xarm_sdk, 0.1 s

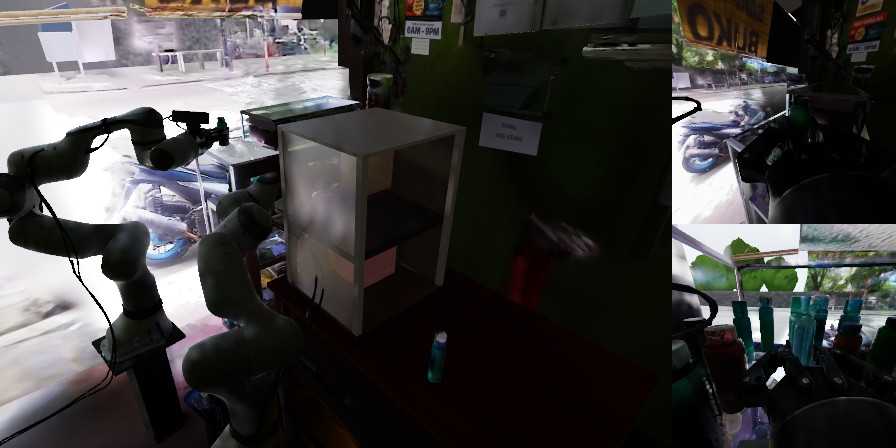R 580 401 55, -3 100 -1, 100 3 0, 36. L 430 398 306, 88 47 0, 47 -88 0, 37. Camera -330 -889 677, 64 61 -46, 69 -72 0
right.set_servo_cartesian([579.6, 400.9, 54.9, 153.8, -89.5, 118.1])
right.set_gripper_position(345)
left.set_servo_cartesian([430.3, 398.1, 305.8, -71.8, -89.9, -80.4])
left.set_gripper_position(361)

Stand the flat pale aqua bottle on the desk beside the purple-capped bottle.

right.set_servo_cartesian([578.7, 400.1, 61.4, 155.6, -89.5, 116.3])
right.set_gripper_position(0)
left.set_servo_cartesian([430.3, 398.0, 305.8, -106.4, -89.9, -45.8])
left.set_gripper_position(0)
